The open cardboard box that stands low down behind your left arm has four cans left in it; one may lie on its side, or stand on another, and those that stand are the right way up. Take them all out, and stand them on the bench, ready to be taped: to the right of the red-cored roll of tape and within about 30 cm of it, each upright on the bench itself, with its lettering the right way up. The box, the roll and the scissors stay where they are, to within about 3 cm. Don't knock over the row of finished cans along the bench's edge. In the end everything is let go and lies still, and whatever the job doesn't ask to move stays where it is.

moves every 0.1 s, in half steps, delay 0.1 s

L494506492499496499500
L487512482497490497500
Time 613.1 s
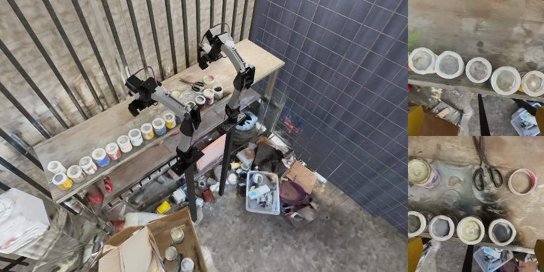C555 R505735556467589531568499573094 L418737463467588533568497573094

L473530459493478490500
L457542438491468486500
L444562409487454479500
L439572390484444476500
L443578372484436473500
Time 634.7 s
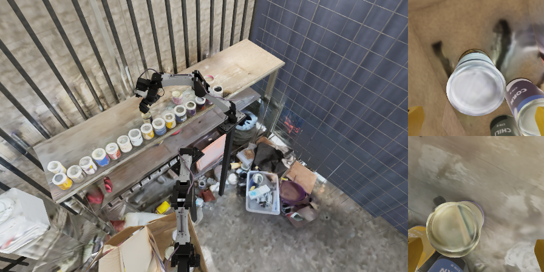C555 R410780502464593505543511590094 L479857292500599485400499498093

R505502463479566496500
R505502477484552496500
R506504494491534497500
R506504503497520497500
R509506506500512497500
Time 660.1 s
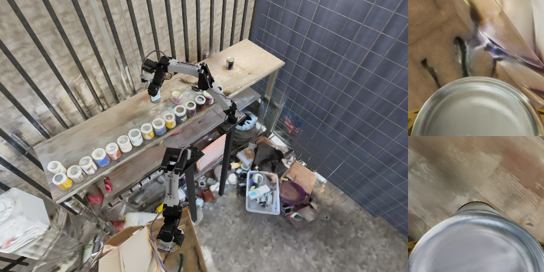C555 R421766529462592509524500597071 L460822310488590458404500527072

R600424615501532504490 L422362517487526504490
R599430616503532506490 L390368530486534506490
R598438620504534507490 L368380550485540507490
R598444623504536507490 L362390564485542507490
R599450622504536507490 L367400585487544507490
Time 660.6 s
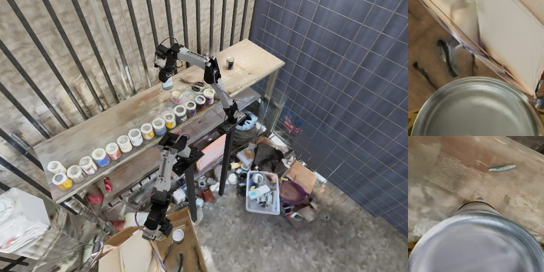C555 R439759553467593517545500589071 L442803320481590461410500543072

R600454620504536507490 L375414605494544506490
R606456615504536507490 L390422619496542504490
R612456609506536508490 L397420623494542506490
R619454602507536507490 L408418631496542507490
R621452599509536508490 L418418635496540507490
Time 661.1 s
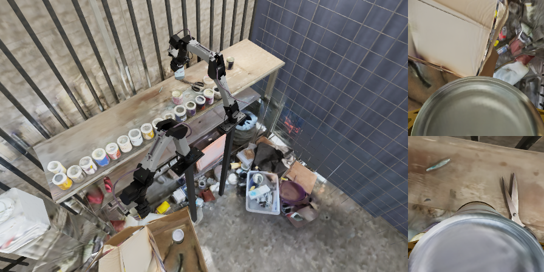C555 R458760578474594523567500574071 L416790343469589468428500570072

R623450595509536508490 L431420642496540507490
R626452589509536508490 L440422648497540506490
R631452580510536507490 L455420649497540506490
R635452570510536507490 L464418649496540507490
R639452563513536507490 L476410647496542510490
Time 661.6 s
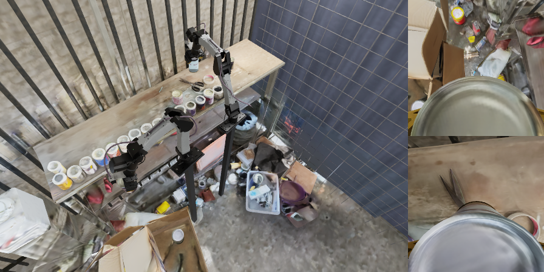C555 R483760598482594529584500554071 L401778375461590481455499589072

R641452559513536507490 L483404649494542511490
R643454551511536506490 L483402646496544513490
R646458545511536506490 L479404645496546516490
R648464538513536504490 L474420647497546514490
R648468535513536504490 L469432649497546511490
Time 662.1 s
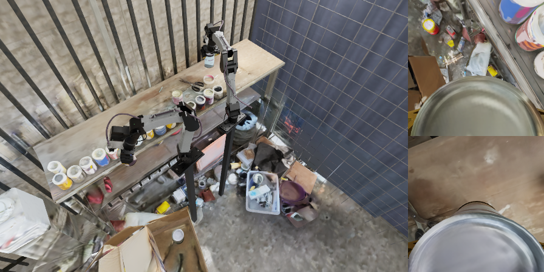C555 R509760610489594533595500533071 L398767406457590495485499599072

R646476528511536503490 L466444652499546510490
R647482524511536503490 L462458653499546507490
R644492518510534501490 L472470657501546504490
R643496514511534500490 L482472659501544504490
R629506511511530500490 L498468660501544504490
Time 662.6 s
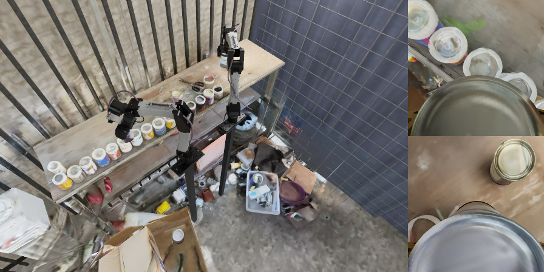C555 R542766618499594535600500504071 L390760445456589513527499596072

R617514508511528500490 L508466661501544504490
R599526507510522498490 L523466660503542506490
R585536507508518500490 L533468658503542506490
R562544508507514498490 L544474649503540506490
R548552508504510499490 L550480644503538506490
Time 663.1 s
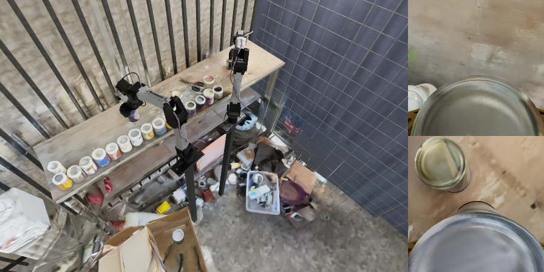C555 R562777621505592538599500487071 L394759481463589528559499581072

R534554505503506500490 L545506622501530504490
R530556504 L538526607501526504490
R524546501 L521558585504518504490
R520534500 L514586566503512503490
R516518501 L512614542497508497490
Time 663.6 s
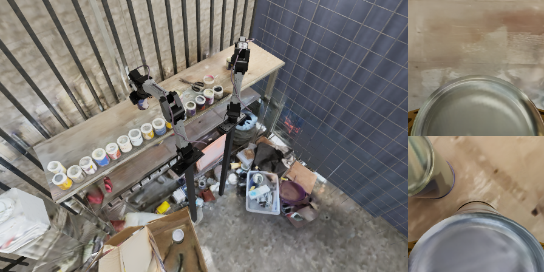C555 R566788622506592539599500484071 L402766508468587538575499566072

R516508501 L510626532494506497490
R516504501 L507610521496504499490
R516502501 L506592514
R516500501 L504564504
R516498501 L503546500
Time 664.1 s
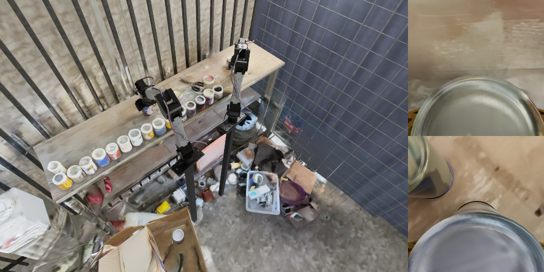C555 R566790622506592539599500484071 L404790515470587539578499562072

R516498501 L501526496
R513498501 L500514497
R507500501 L500506497
hold
hold
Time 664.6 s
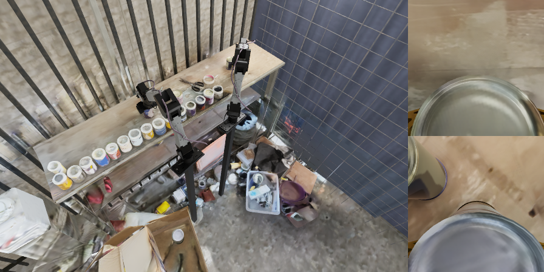C555 R568790622507592539599500483071 L404795515470588538578499562072

hold
hold
R500498500500502500524 L500500497499502499523
R500498500500502500524 L500500497499502499523
R500496500500502500520 L500498497500502500519
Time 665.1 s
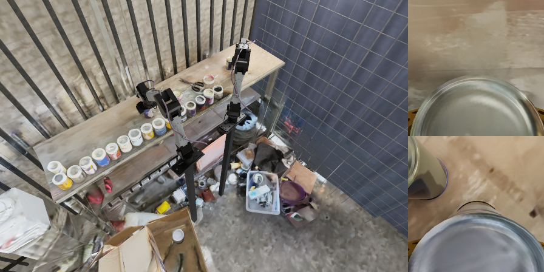C555 R568790622506592539599500484084 L404795515470587538578499562084

R500494500 L501496499
R499488499 L504488496
R499484496 L504478493
R498468490 L511456486
R497454483 L514432483
R495428479 L518392479506502506500
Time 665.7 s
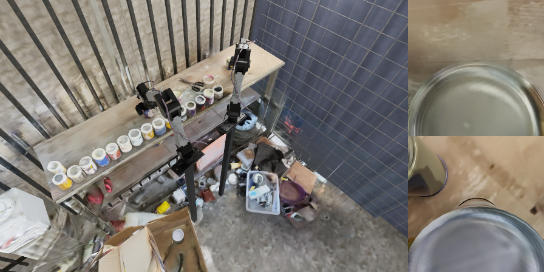C555 R568791620506593537599500484094 L406795513473590535578499562093

R494402477508502497500 L518366476510502507500
R483376483514498497500 L508354469509498506500
R470364490518494496500 L500354463509494506500
R446374495517488497500 L486374437499486499500
R419392497514482497500 L473392407491476492500
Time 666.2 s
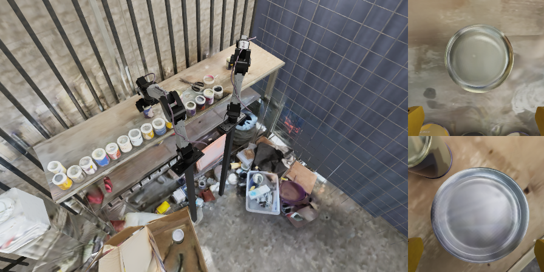C555 R566781614505594534599500485094 L412778503476593530577499564093

R388414503513474498500 L459414379486466483500
R373426504513470498500 L453426362483458478500
R361434502513466498500 L450450354483452478500
R356438499513464498500 L450476354486450478500
R354444492511464500500 L454506352490446482500
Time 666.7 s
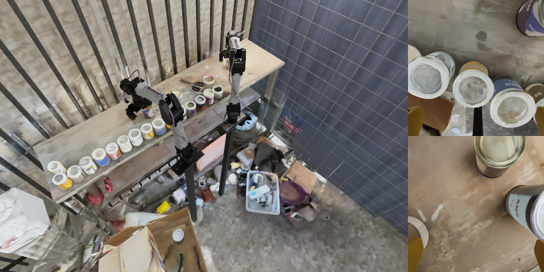C555 R543774615498594535600500505094 L406766473490599508557500582093

R354452486511462500500 L454518349494444489500
R355460476508462500500 L466532343498442493500
R355468471506460500500 L477544340499440496500
R357470464506460500500 L491544340501438501500
R358478459504460501500 L502536343501438504500
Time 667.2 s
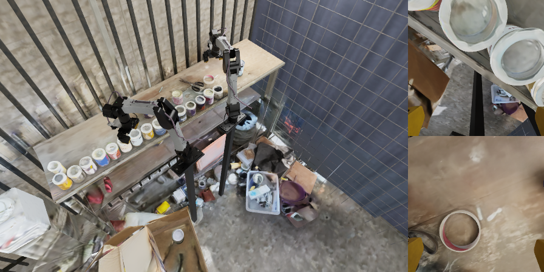C555 R513769611488592537595500531094 L398775440499600500518500598093

R361486448501460501500 L514532340500438506500
R362488441500460500500 L518532341500436506500
R365486432501460501500 L526530341499436507500
R368486429501460501500 L528528340497436509500
R372486422501460501500 L532524341497436509500
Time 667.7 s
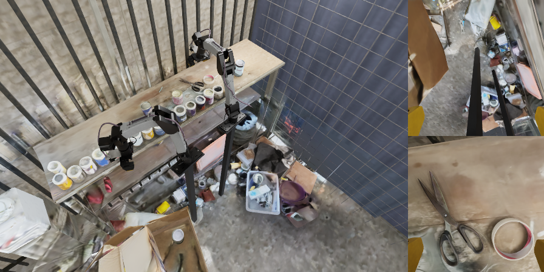C555 R485769600478592532583500556094 L401786405498600500472500596093

R375486417501460501500 L535524338497438509500
R380486408501460501500 L548530342497438506500
R384486401501460501500 L559538345497438503500
R391486397501460501500 L573538353499440501500
R394486391501460501500 L583536358497440503500
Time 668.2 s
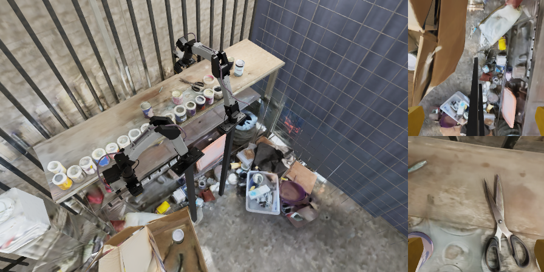C555 R460768583470592526565500576094 L410793371494600495433500574093

R401486387501460501500 L596534364496442501500
R407486381501460501500 L604532370496442501500
R414486377501460501500 L617532380496444501500
R418486372501460501500 L624530384494444503500
R426488369500462500500 L627528395494446503500
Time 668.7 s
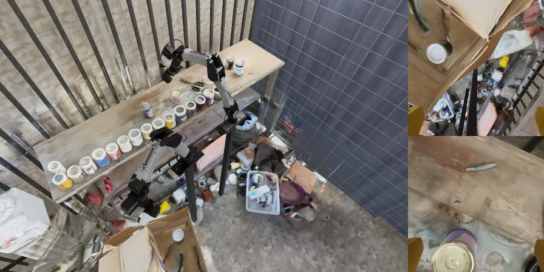C555 R441768559464592517542500591094 L432801343495599490409500541093

R430490368500462500500 L626530408496448501500
R435496372501466501500 L608536427494458500500
R436500376501470501500 L590538440493466502500
R436508388500478503500 L560546461493478502500
R435514398500482503500 L544560484497484500500
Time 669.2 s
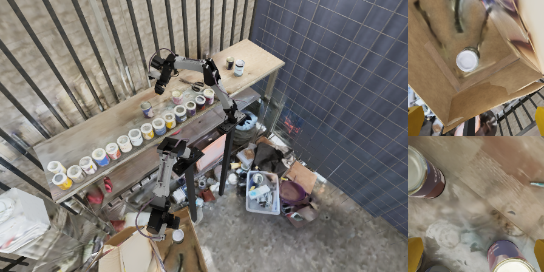C555 R427770534462592507518500598094 L455810327498599485401500511093

R440520416500492503500 L527576507503492500500
R440520430 L519582515506494500500
R447516445 L516582515506496500500
R454510455503504506500 L514580514
R466502469504504504500 L514580514
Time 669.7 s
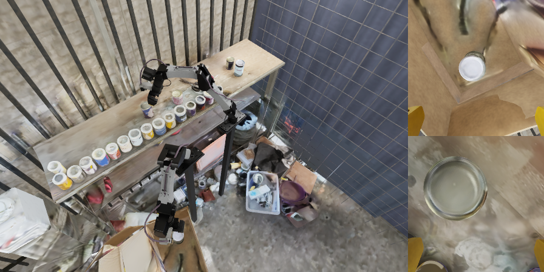C555 R416778518462593502511502599094 L459826327499599484400500507093

R476494479504504504500 L516580515
R483488489504504504500 L516580515
R489486492504504504500 L516580515
R491486492 L516580515
R493488490 L516580515
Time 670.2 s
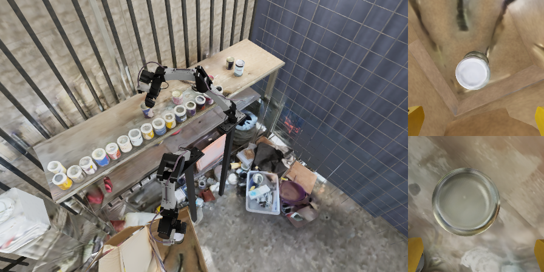C555 R413779516461592503512502599094 L460843329499599484400500506093

R493488490 L516578515
R493488490 L514578514
R494488492 L513566513
R496492496 L511558511
R499496501 L509538506
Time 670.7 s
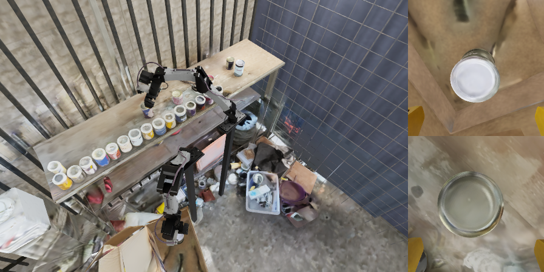C555 R412778515461592504512500599094 L462859332499599485400500505093

R499496501 L507526501
L506512494
L504506493
L506502491
L504500490
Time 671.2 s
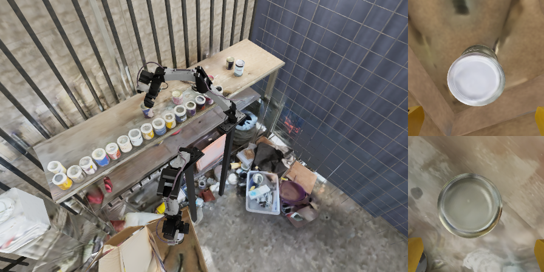C555 R412778515460592505513500599094 L463864334500599486400500505093

L504500490
L504500490
L503500491
L500500492
L497498492
L497498492
L499500496
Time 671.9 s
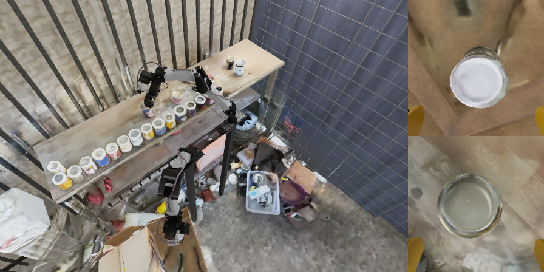C555 R412778515460592505513500599094 L463864333500599486400500505093

hold
hold
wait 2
R496506496500502500500 L500510494
R490512493500506500500 L501522490
R480532489499512499500 L503546491
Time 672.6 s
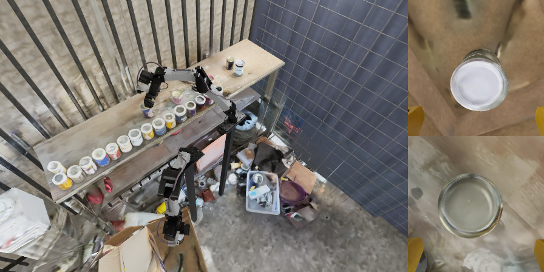C555 R412778515460591505513500599094 L463865332500599485400500505093

R472548489500516497500 L506564497
R470564496501516499500 L504576504
R469570503501512499500 L504578507
R477562509501510499500 L501568504
R483560512501506496500 L500556503
